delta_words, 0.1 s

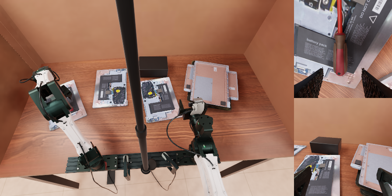R 205 714 450, -14 4 99, 99 -2 14, 91. L -496 824 520, 0 100 1, 67 0 74, 57. Camera 906, -1 84 55, 100 2 0

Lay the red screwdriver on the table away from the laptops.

R right 0 L left 1 down 27 near 8 tipnear 1 ccw 1 close 1
